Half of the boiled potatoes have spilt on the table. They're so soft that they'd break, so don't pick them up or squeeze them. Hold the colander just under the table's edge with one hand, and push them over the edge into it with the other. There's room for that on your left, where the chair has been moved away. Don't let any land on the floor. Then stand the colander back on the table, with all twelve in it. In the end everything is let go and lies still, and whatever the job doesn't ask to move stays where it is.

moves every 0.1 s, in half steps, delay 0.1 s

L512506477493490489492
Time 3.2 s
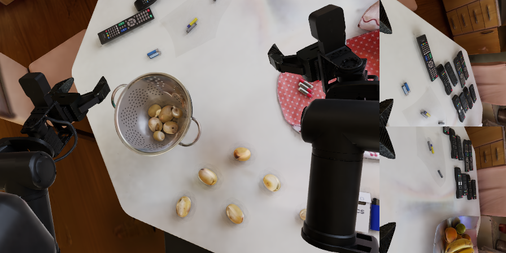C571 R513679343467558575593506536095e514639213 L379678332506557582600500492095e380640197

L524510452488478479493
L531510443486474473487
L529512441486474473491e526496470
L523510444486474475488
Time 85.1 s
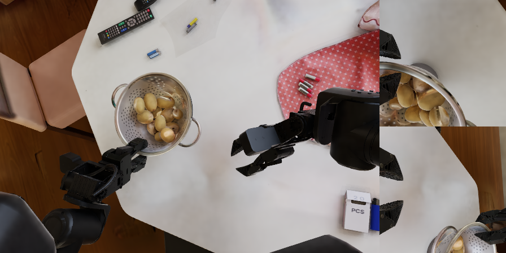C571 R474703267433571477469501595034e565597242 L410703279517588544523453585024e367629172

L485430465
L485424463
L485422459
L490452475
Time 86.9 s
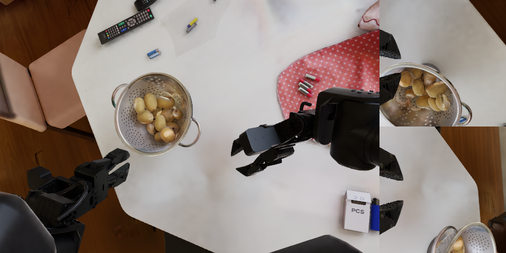C571 R474703267433571477469501595034e565597242 L407686270517588544523453585024e362622163

done
